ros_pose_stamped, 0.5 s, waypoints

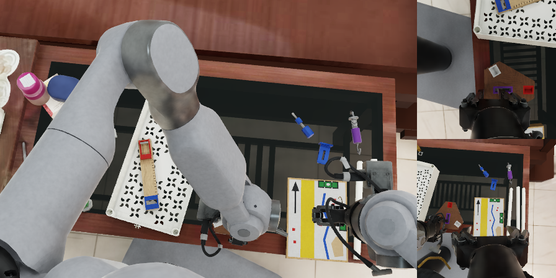R 345 -188 250, 15 7 -99, 42 -91 0, 88. L 254 -19 52, 0 0 -100, 96 28 0, 34. Camera 120 -5 1193, 26 12 -96, 43 -90 0
right_pose: {position: {x: 0.3449, y: -0.1882, z: 0.2502}, orientation: {x: -0.973, y: -0.214, z: -0.083, w: 0.019}}
right_gripper: {position: 0.0878}
left_pose: {position: {x: 0.2544, y: -0.0187, z: 0.0523}, orientation: {x: 0.598, y: 0.801, z: 0.001, w: 0.001}}
left_gripper: {position: 0.0338}

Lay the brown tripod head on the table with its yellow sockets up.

right_pose: {position: {x: 0.3450, y: -0.1882, z: 0.2502}, orientation: {x: -0.973, y: -0.214, z: -0.083, w: 0.020}}
left_pose: {position: {x: 0.2523, y: -0.0188, z: 0.0523}, orientation: {x: 0.601, y: 0.799, z: 0.001, w: 0.001}}
left_gripper: {position: 0.0000}
